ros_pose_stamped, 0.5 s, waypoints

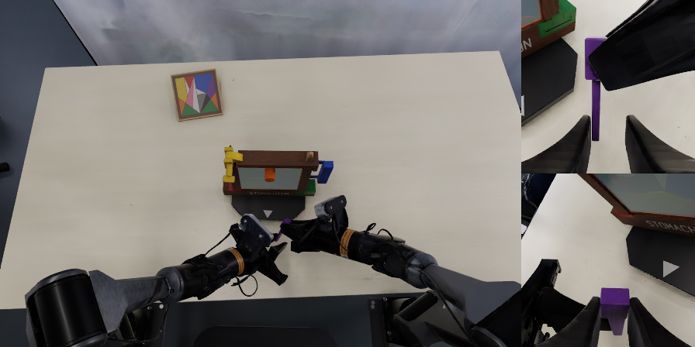R 191 -55 122, 38 77 -51, 41 -64 -65, 18. L 166 -29 87, 42 -66 -63, -74 -65 18, 22. Camera 7 6 907, 37 0 -93, -3 -100 -1
right_pose: {position: {x: 0.1914, y: -0.0554, z: 0.1222}, orientation: {x: -0.864, y: -0.108, z: -0.269, w: 0.413}}
right_gripper: {position: 0.0175}
left_pose: {position: {x: 0.1660, y: -0.0286, z: 0.0869}, orientation: {x: 0.836, y: -0.338, z: 0.351, w: 0.251}}
left_gripper: {position: 0.0217}

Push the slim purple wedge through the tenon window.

right_pose: {position: {x: 0.1891, y: -0.0565, z: 0.1193}, orientation: {x: -0.865, y: -0.109, z: -0.267, w: 0.410}}
right_gripper: {position: 0.0000}
left_pose: {position: {x: 0.1609, y: -0.0126, z: 0.1019}, orientation: {x: 0.840, y: -0.336, z: 0.351, w: 0.243}}
left_gripper: {position: 0.0224}
